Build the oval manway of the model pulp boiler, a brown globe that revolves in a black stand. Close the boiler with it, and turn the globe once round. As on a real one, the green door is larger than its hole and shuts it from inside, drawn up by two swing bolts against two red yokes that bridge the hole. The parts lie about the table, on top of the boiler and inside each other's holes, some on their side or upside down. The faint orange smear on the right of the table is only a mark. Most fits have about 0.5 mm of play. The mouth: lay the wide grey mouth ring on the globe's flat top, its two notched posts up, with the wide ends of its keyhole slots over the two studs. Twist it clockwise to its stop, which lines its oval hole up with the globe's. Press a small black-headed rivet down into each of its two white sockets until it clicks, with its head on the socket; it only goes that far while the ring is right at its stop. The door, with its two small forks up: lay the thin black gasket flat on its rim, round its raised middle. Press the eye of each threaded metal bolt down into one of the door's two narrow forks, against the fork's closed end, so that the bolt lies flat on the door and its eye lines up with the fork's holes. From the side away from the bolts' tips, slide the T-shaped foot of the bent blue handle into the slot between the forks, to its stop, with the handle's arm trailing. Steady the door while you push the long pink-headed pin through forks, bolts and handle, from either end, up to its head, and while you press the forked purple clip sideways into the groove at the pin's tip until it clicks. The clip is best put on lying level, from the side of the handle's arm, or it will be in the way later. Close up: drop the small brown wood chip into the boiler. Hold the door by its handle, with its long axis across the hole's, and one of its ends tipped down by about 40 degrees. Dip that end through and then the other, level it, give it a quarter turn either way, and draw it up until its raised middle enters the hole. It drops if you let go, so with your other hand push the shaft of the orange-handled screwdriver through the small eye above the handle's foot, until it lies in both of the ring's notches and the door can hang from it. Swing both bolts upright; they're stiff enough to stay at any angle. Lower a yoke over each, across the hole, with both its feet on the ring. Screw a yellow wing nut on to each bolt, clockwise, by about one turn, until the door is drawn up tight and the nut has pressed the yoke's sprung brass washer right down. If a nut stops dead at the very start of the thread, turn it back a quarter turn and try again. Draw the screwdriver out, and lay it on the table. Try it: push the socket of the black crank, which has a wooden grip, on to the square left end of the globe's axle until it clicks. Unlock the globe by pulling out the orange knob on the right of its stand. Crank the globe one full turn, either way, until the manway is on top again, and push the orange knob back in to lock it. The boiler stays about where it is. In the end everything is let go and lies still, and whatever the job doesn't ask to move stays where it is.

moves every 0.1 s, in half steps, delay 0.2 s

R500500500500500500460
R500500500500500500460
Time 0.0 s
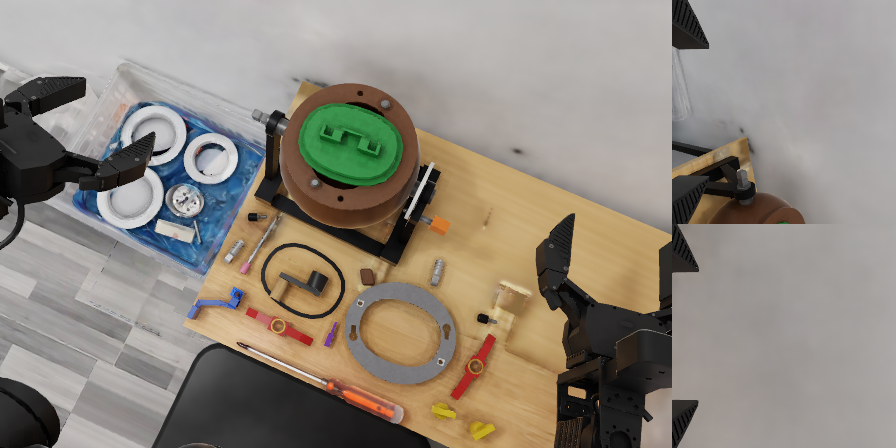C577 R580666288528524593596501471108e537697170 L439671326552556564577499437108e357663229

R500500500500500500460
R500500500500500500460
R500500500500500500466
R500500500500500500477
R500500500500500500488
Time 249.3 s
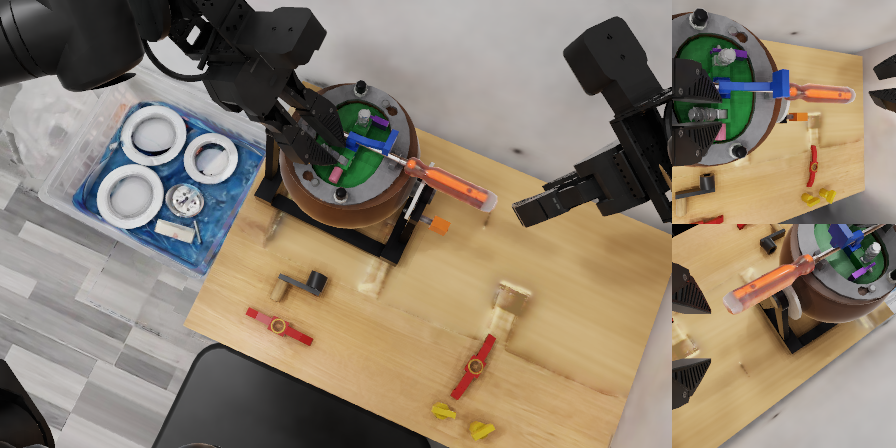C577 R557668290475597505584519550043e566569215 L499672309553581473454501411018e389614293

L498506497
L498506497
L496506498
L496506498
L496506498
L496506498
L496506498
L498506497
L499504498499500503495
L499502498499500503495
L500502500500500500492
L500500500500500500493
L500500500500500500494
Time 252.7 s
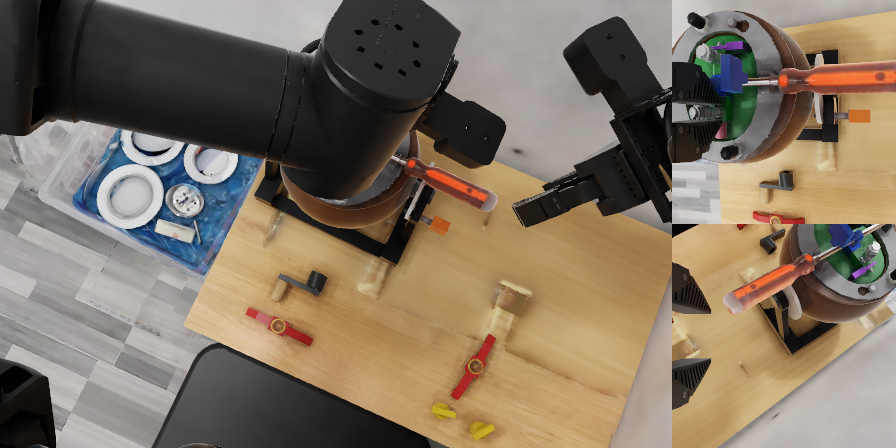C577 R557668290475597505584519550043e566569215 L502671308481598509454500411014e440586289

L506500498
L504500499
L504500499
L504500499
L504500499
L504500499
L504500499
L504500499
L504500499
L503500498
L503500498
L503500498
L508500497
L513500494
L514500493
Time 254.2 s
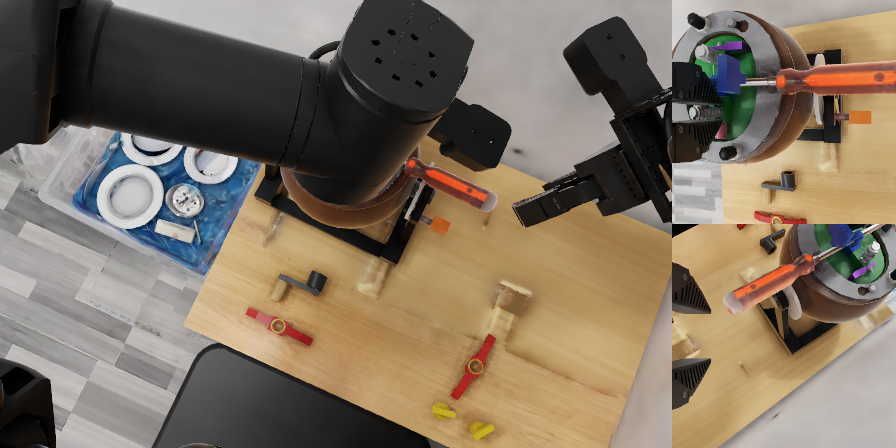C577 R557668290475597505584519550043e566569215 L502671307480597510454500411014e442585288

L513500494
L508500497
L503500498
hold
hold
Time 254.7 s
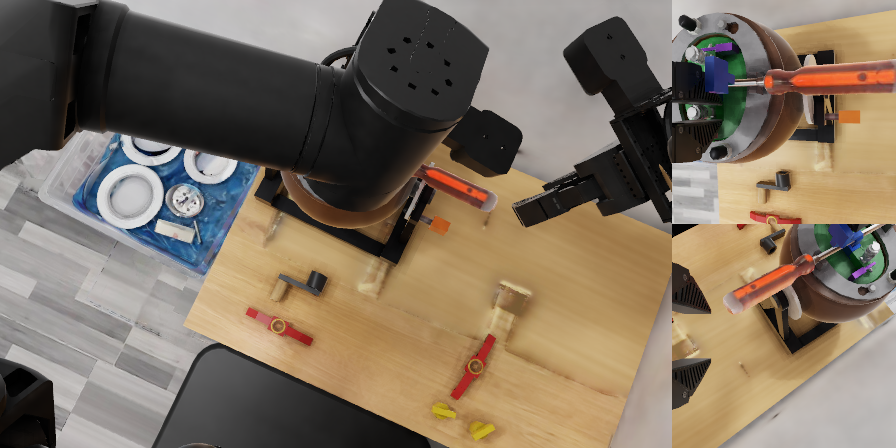C577 R557668290475597505584519550043e566569215 L504671306480597510454500411014e444585287

L502500499500500500514
L502500499500500500505
hold
L498498504
L498474504
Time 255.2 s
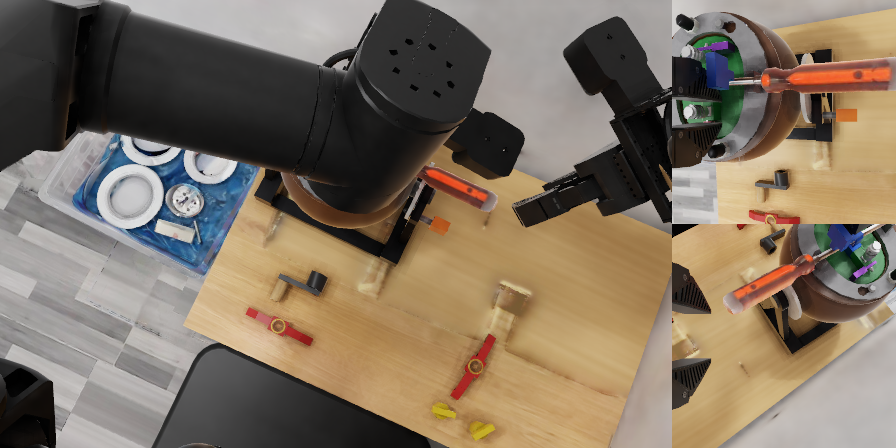C577 R557668290475597505584519550043e566569215 L505671306480598510454500411020e444585287

L497450502
L484464477497504495500
L469492451493512490500
L459506436491516490500
L472502454493510493500
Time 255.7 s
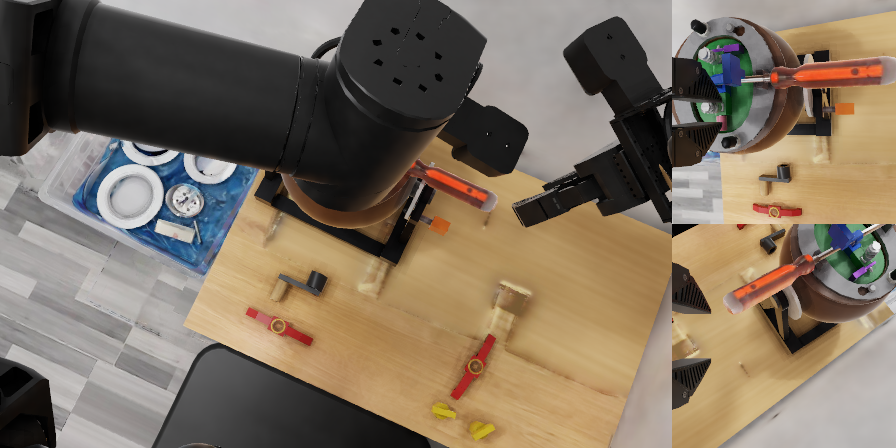C577 R557668290475597505584519550043e566569215 L503665303483598509451500413019e440582286

L474510457493508493500
L469522446490508492500
L464528435487510492500
L477518458491506494500e465502502
L478528464492502496500e472504502
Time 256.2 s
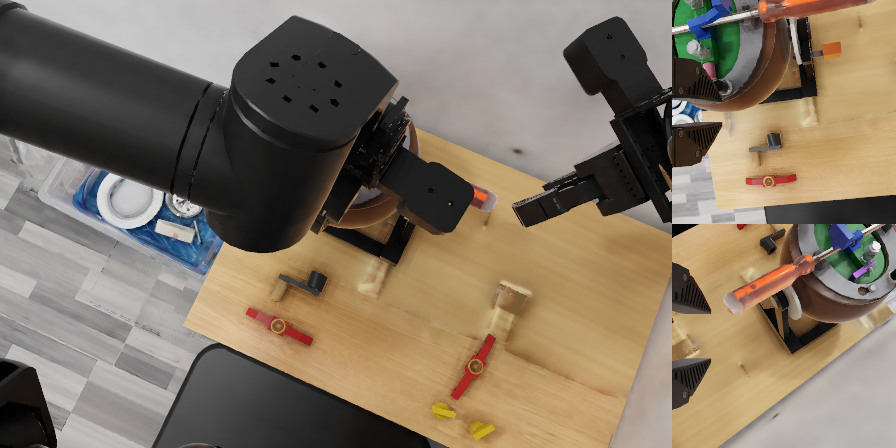C577 R557668290475597505584519550043e566569215 L497667291491600504444498417019e427585290

L475540463493500493500
L469552451488500493500
L478534464491500497500
L480538467492500498500e482514505
L479550466491498494500e478518507
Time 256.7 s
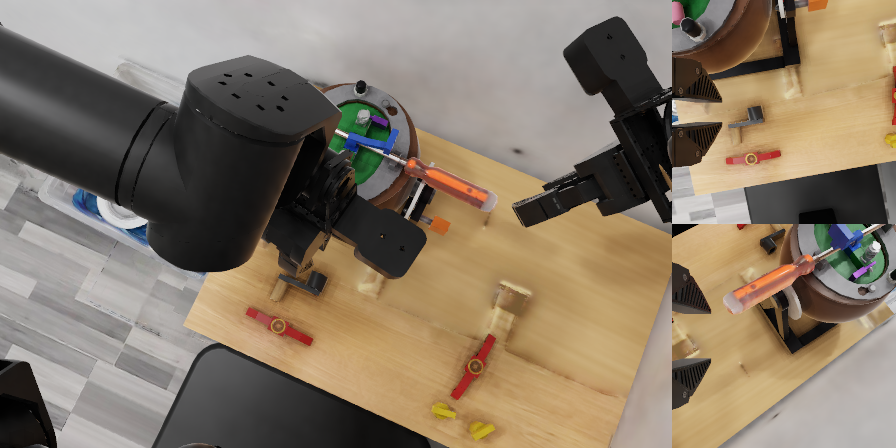C577 R557668290475597505584519550043e566569215 L492676280499600496441496419019e419590293

L472558461489496495500
L478540471492496498500
L477540472493496497500
L471550471494494494500
L463560462492494496500
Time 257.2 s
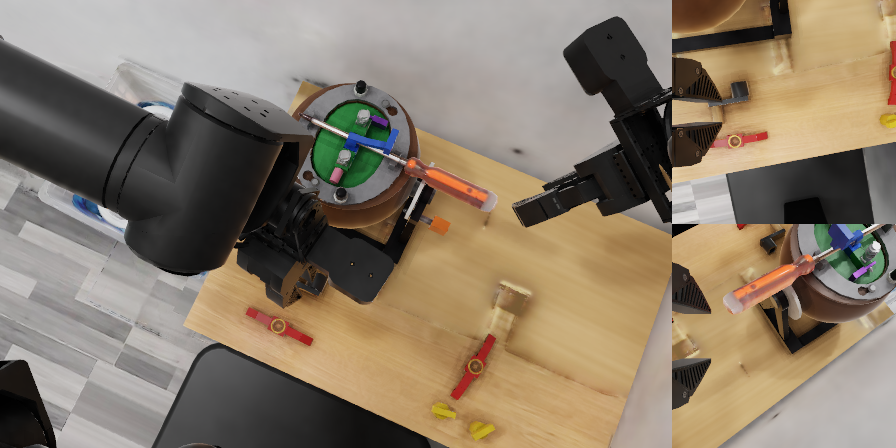C577 R557668290475597505584519550043e566569215 L487688271505599489443493418019e414597296

L472542473494496499500e477518501
L463540481499494498500e467516498
L453548491506488494500
L444554482504486495500
L458538485501492497500
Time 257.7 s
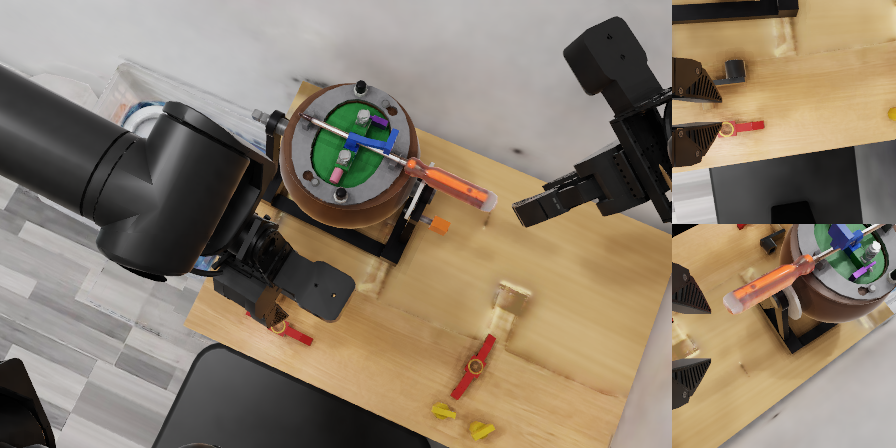C577 R557668290475597505584519550043e566569215 L481699266511599488447496415019e406604297

L473536489500496500500
L484538494
L482536491498498501500
L487528495
L487524495
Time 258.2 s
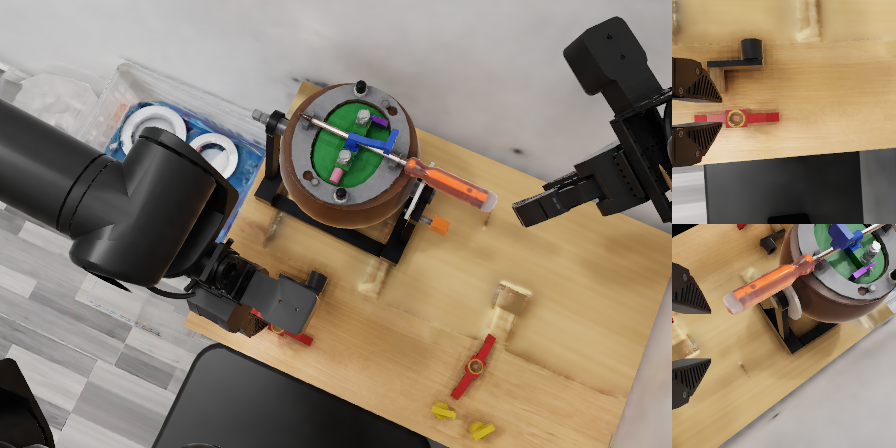C577 R557668290475597505584519550043e566569215 L474710265515599492452500412019e399611297

L489520495498498501500
L489516495
L489514495500498500500
L491514497
L491514494
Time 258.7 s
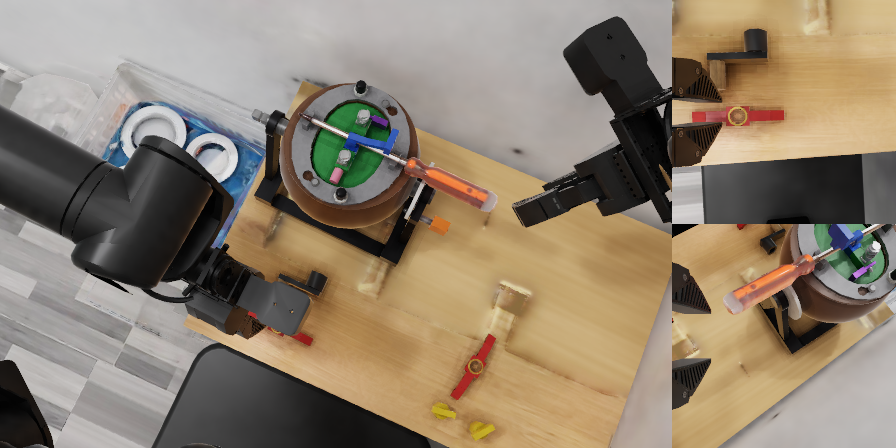C577 R557668290475597505584519550043e566569215 L473714265516598492454500411019e397615297

L492512496
L493508497
L493504497
L493502497
L495502496
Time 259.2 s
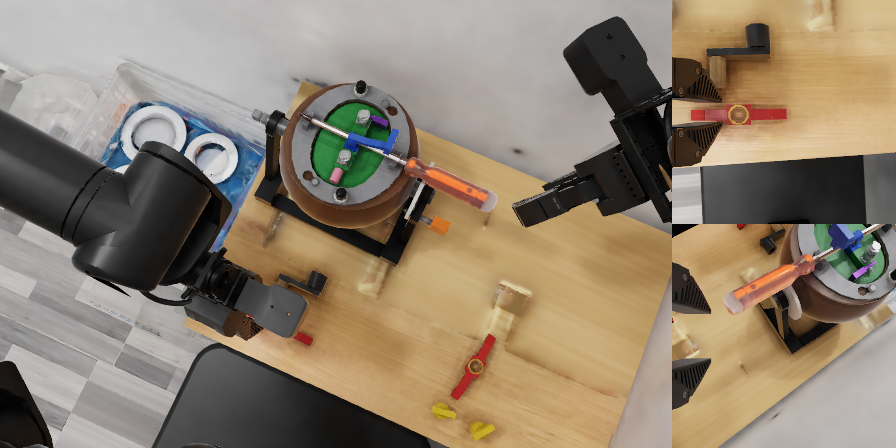C577 R557668290475597505584519550043e566569215 L472717264516598492454501411019e397616297

L495502496
L495500496
L496500498
L496502498
L496502498
L496500498
L496500498
L496500498
L496500498
L496510498
L496520498
L496522498
L496512498
L497510499
L499512498500498500500
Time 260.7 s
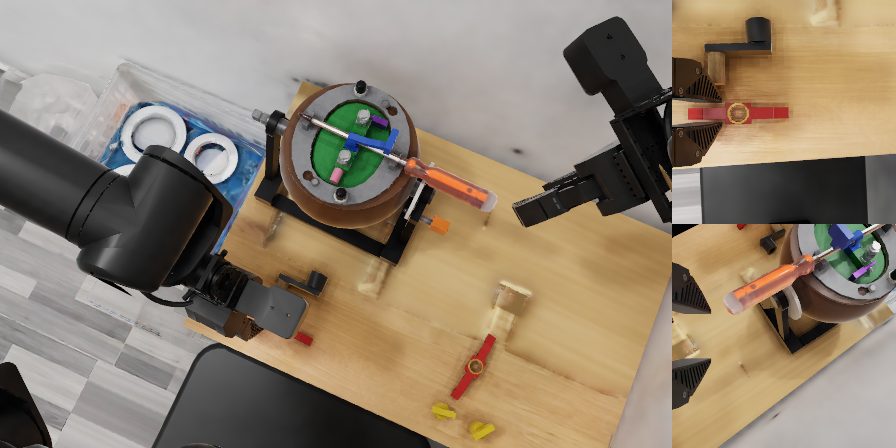C577 R557668290475597505584519550043e566569215 L472720264516598492454500411019e397618297

L498516497
L498516497
L497514499
L497508499
L496504498
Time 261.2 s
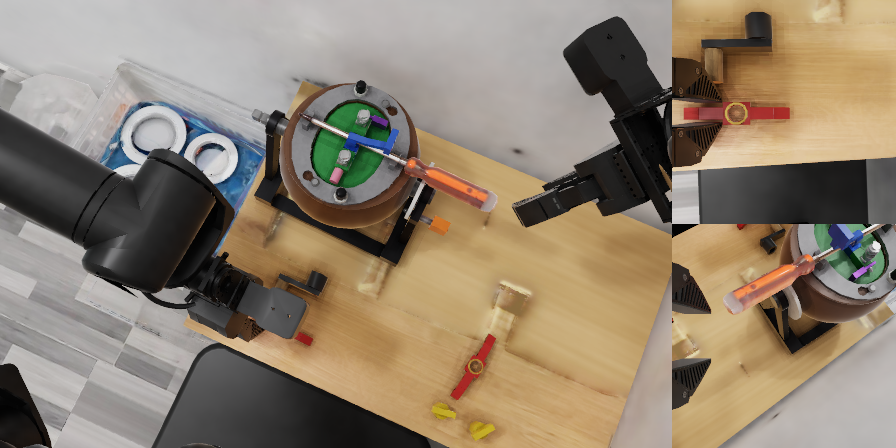C577 R557668290475597505584519550043e566569215 L472722264516598492455501411019e398619298

hold
hold
L499500498500500500481
L499500498500500500481
L499500498498500501487
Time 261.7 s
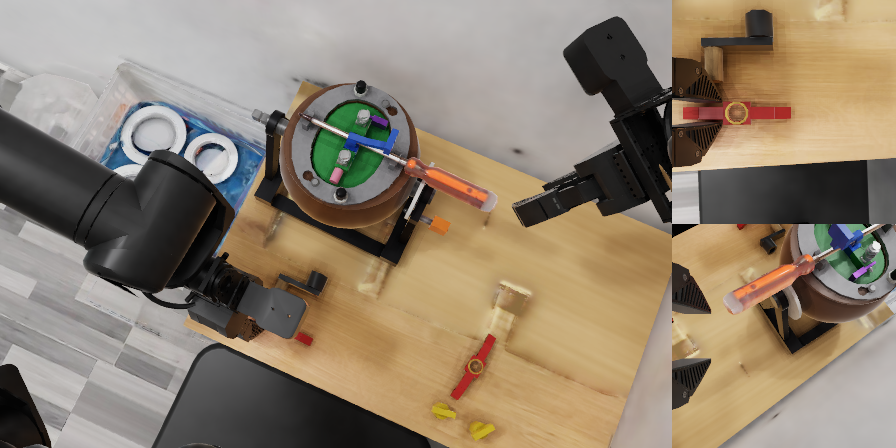C577 R557668290475597505584519550043e566569215 L472723264516598492455500411019e398620298

L499500498498500501489
L500500500500500500489
L500500500500500500489
L500480500
L500460500
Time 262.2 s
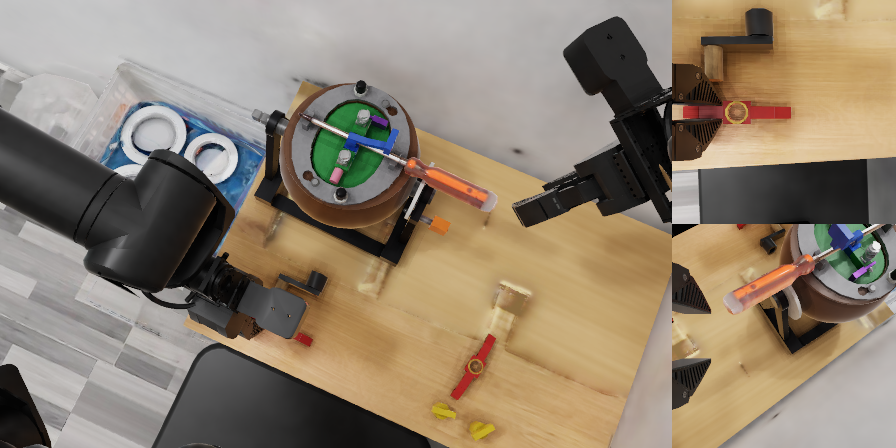C577 R557668290475597505584519550043e566569215 L472723264516598492455500411012e397619297

L513426520494496499490
L523402535487492499490
L533390550488490496490
L532390548486490497490
L533392550486490497490
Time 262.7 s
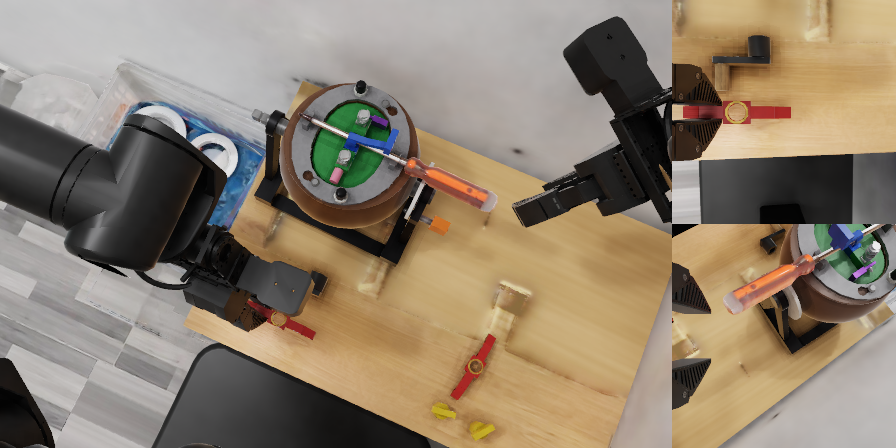C577 R557668290475597505584519550043e566569215 L474707266515598484457492410012e395612295

L535392551488490496490
L536396558494490494490
L538400564497490492490
L540408570503490491490
L540414577507488488490
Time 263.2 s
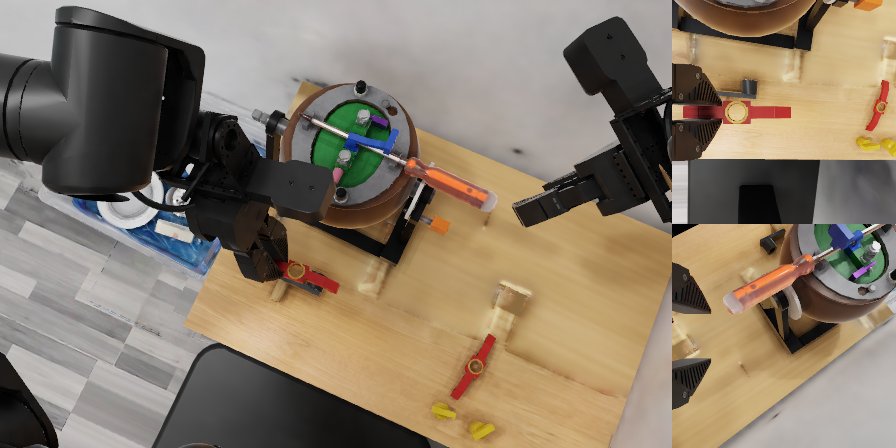C577 R557668290475597505584519550043e566569215 L481683276518595474464482409012e393603292

L541416579508488487490
L542418580510490486490
L542422580511492488490
L541424583512492489490
L533452577511502498490
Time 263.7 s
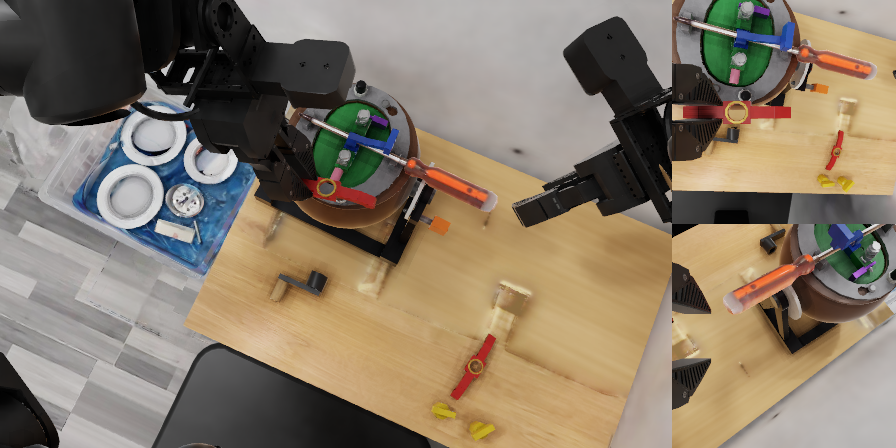C577 R557668290475597505584519550043e566569215 L492659297531593482471491405012e397595291

L522478572512510507490
L515496565509510510490
L510514561510516515490
L505534557508520519490
L501536538504516517490
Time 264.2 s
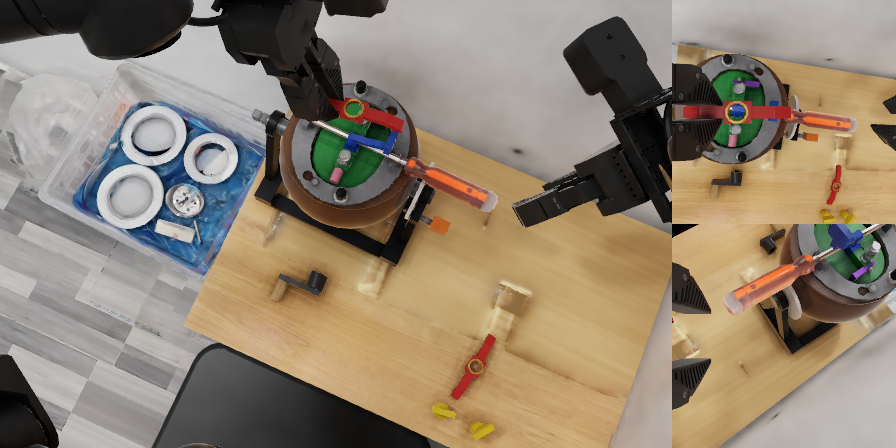C577 R557668290475597505584519550043e566569215 L499651316528596490465501406012e407590291

L503536519501506509490
L509536506502502503490
L508536502
L506530498499504503490
L505524497
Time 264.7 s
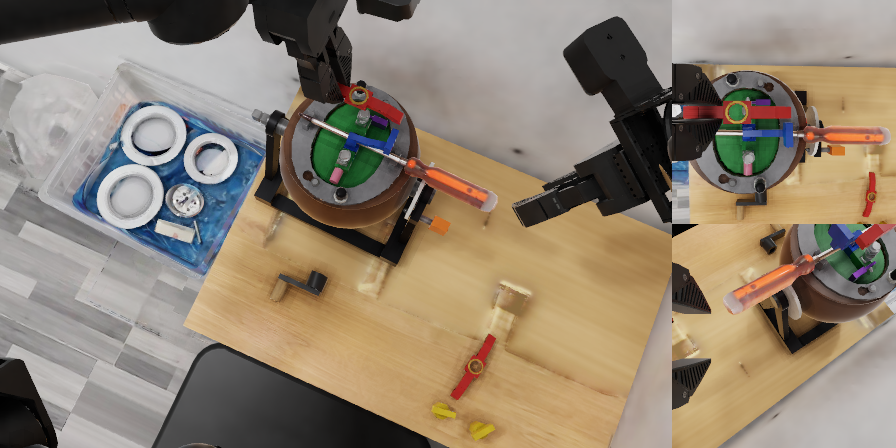C577 R557668290475597505584519550043e566569215 L500658323518598492456501410012e415591293

L504520499
L503516501
L503514501501500502490
L503514501e509496499
L502514499499502503490
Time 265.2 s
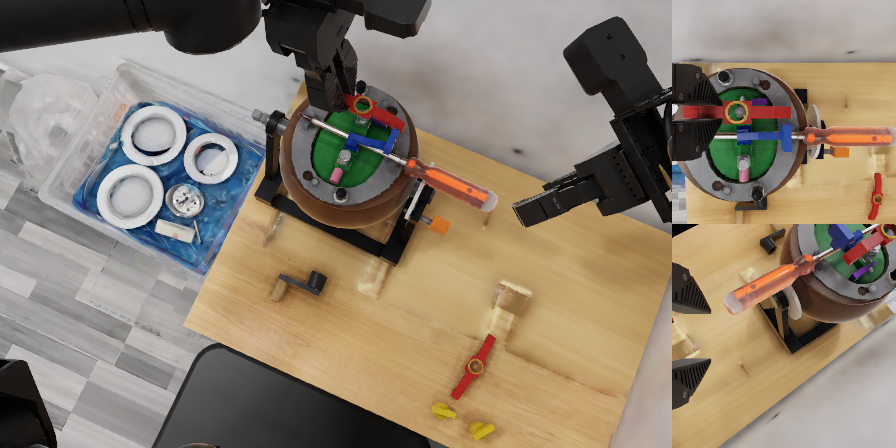C577 R557668290475597505584519550043e566569215 L502664323517598492455501411012e417593294

L501510502
L501504502
hold
hold
hold
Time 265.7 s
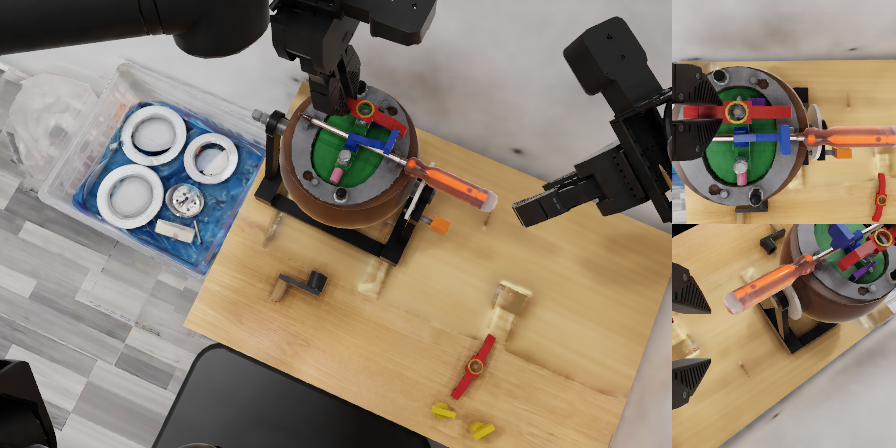C577 R557668290475597505584519550043e566569215 L502666323516598492454500411012e418592294

L499506498
L498510497501498502490
L498512497
L499512498
L499512498
L499512498
L499514498
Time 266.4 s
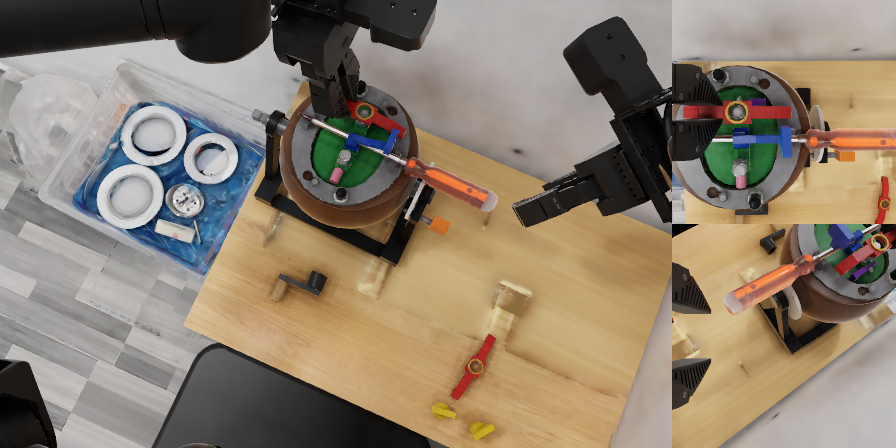C577 R557668290475597505584519550043e566569215 L502669323515599493455501411012e418593295

L499516498
L497516499
L497514499
L497514499
L497514499
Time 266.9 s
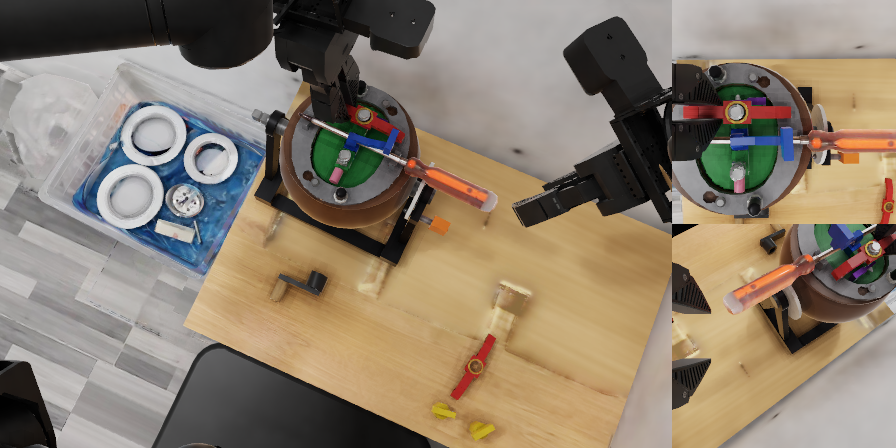C577 R557668290475597505584519550043e566569215 L502672323515599493455500411012e419594295

L497512499
L499506498
hold
hold
hold
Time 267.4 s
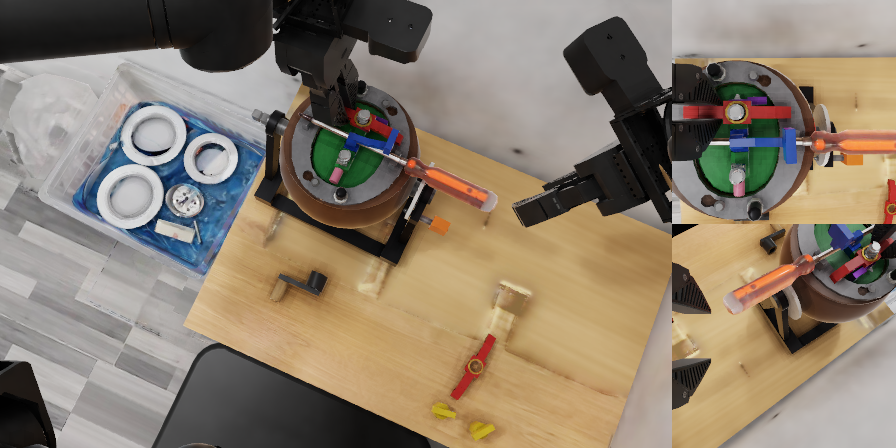C577 R557668290475597505584519550043e566569215 L502674323515599493455500411012e418595296

L499502498498500501514
L497502499498500501508
L498500501500500500506
hold
L500470500
L500442500
L502416506509494484500
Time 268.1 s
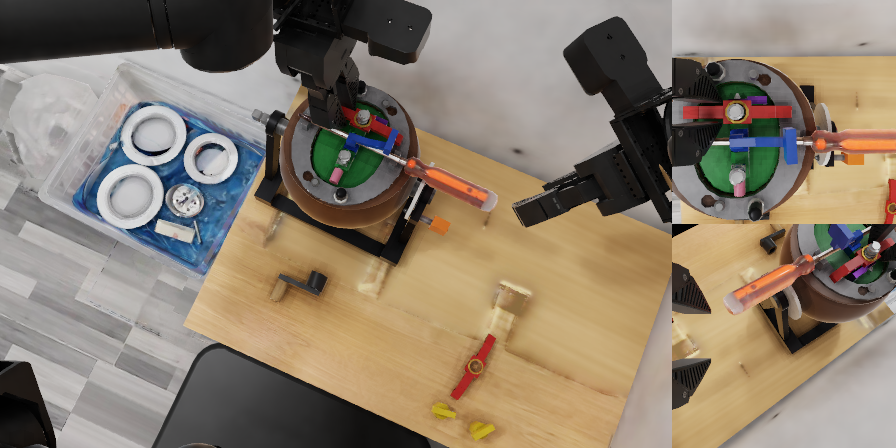C577 R557668290475597505584519550043e566569215 L502674323515599492454500411019e417595295

L499406510517490472500
L496402505518488466500
L501404497517490464500
L514432471512494468500
L529458447508496473500
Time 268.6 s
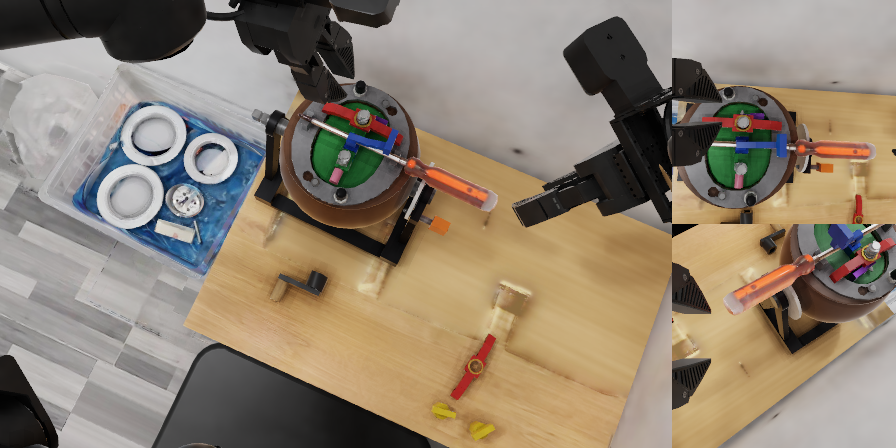C577 R557668290475597505584519550043e566569215 L502654324534594503463517409019e406591292

L528476448505500482500
L525496452499504488500
L529516447496504493500
L534526439495504496500
L524516460
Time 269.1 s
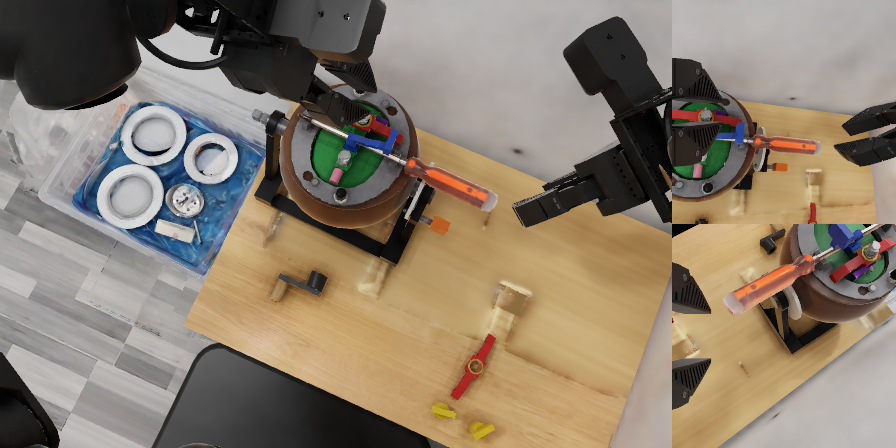C577 R557668290475597505584519550043e566569215 L508647313550586508469527409019e397593290

L524516460498504497500
L530520451495504496500
L535526438495506496500
L524516460498504497500
L523516458496506498500
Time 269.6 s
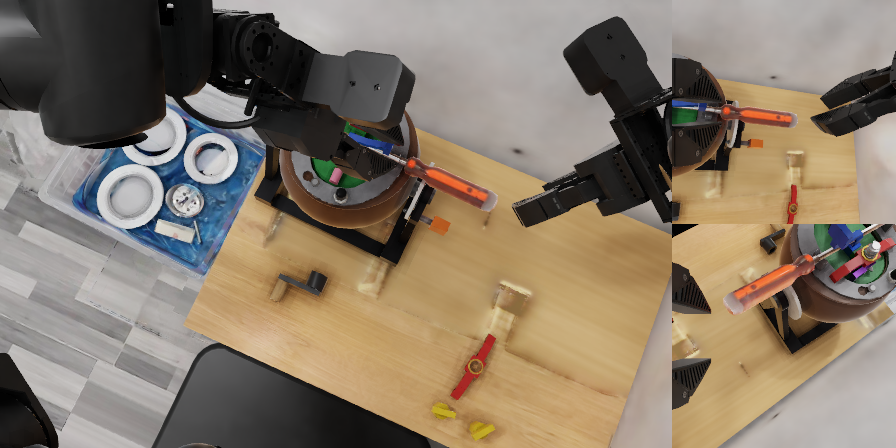C577 R557668290475597505584519550043e566569215 L516653301553584503468524408019e401595292

L531520450495504496500
L535526438494506494500
L524516460498504497500
L524518460496504498500
L531520450495504496500
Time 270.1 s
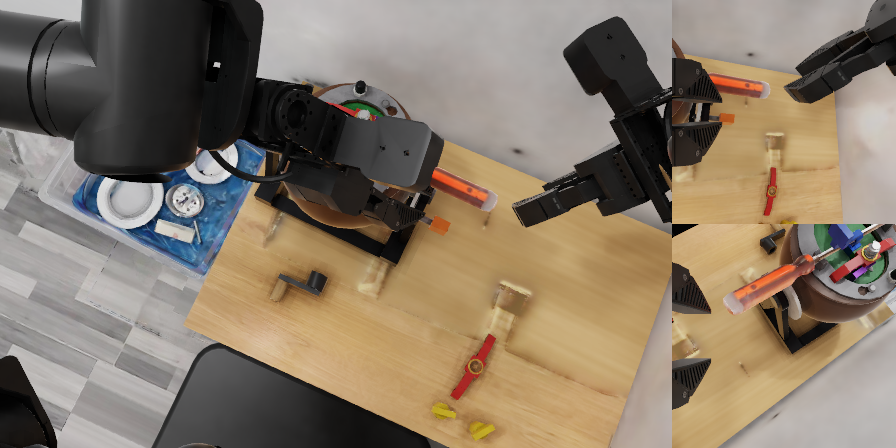C577 R557668290475597505584519550043e566569215 L523658289556583498465522409019e406597294

L534528439495506496500
L523516458498504497500
L523518458496504498500
L530520451495504496500
L532528437495506496500
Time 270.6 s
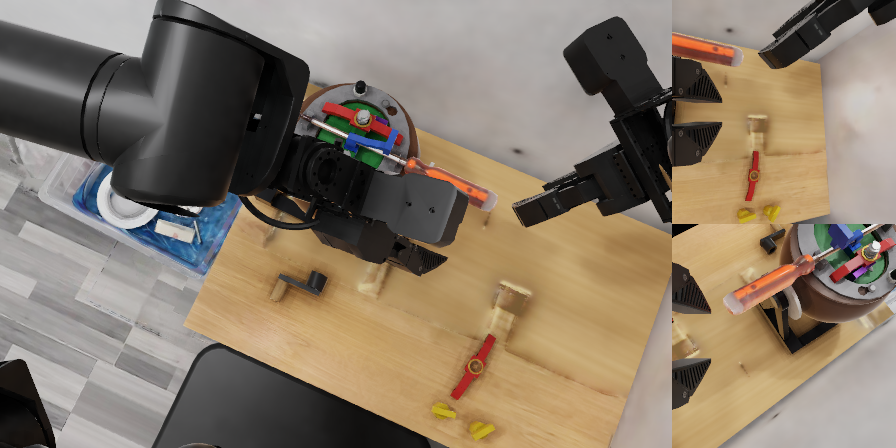C577 R557668290475597505584519550043e566569215 L529663278559581494463520409019e412599296

L521518459
L514524457496502501500
L517530450494500499500
L518540437493502500500
L511528459
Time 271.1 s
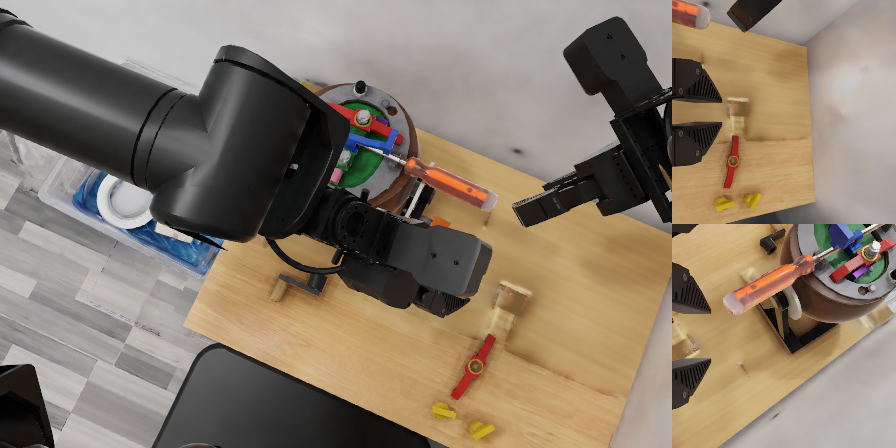C577 R557668290475597505584519550043e566569215 L536669266560579490462518409019e420601298

L505530461496500505500
L503538455496496505500
L501548444494496506500
L498534461496498505500
L496534462494498506500
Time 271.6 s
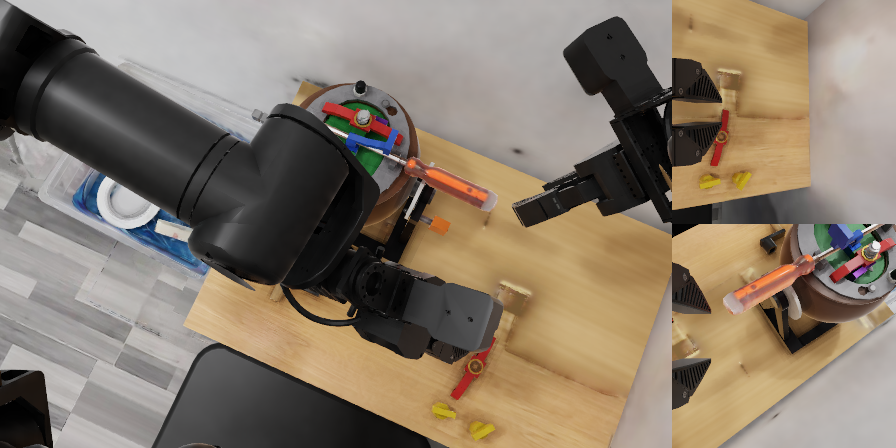C577 R557668290475597505584519550043e566569215 L538678254559580488464513408019e428605299

L495542457496494508500
L490554446495494511500
L494534463497498507500
L494536463496498505500
L494542456494494506500
